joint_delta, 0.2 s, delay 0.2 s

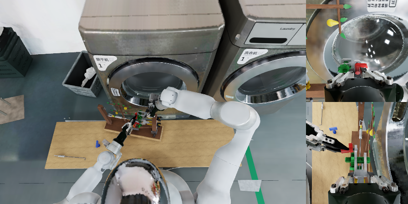R joints 59 65 -106 92 88 -25 -29, 509 16 447, 8 47 -88, 98 -18 0, 30. L joints 73 -48 -7 -118 -122 -4 5, 482 76 472, 85 -53 0, 2 3 100, 13. Camera 41 -41 1491, 47 1 -88, -3 -100 -2

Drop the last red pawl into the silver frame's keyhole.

R499501501498500502497470 L485536485522458575512487
